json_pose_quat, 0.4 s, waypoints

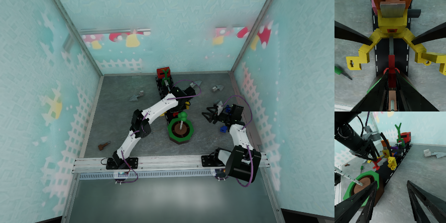R 280 -241 156, 59 74 -33, 70 -67 -25, 60. L 325 -51 121, 29 7 -96, 22 -98 -1, 12. Camera -148 6 953, 48 0 -88, -2 -100 -1
{"right": {"position": [0.280, -0.241, 0.156], "rotation": [0.316, -0.777, -0.254, -0.482], "gripper": 0.060}, "left": {"position": [0.325, -0.051, 0.121], "rotation": [0.020, -0.983, -0.109, -0.148], "gripper": 0.012}}

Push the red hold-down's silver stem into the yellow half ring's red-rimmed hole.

{"right": {"rotation": [0.319, -0.778, -0.253, -0.478], "gripper": 0.059}, "left": {"position": [0.329, -0.052, 0.124], "rotation": [0.018, -0.981, -0.106, -0.162], "gripper": 0.000}}
